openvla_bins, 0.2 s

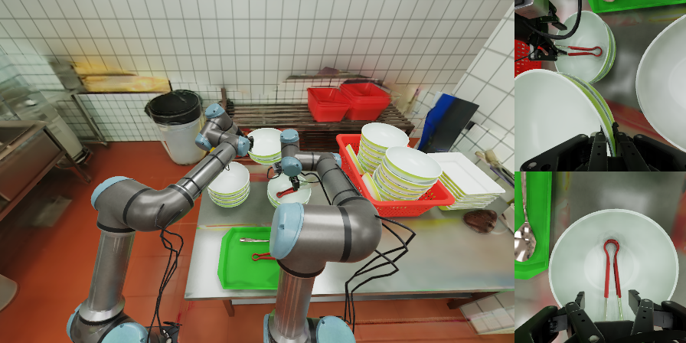R 184 66 1057, 18 67 72, -19 -69 70, 65. L -39 -97 1092, 47 51 72, -85 47 22, 9. Camera 975, 1 -71 -71

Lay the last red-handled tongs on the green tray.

128 128 128 128 128 128 191 128 129 128 128 128 128 0
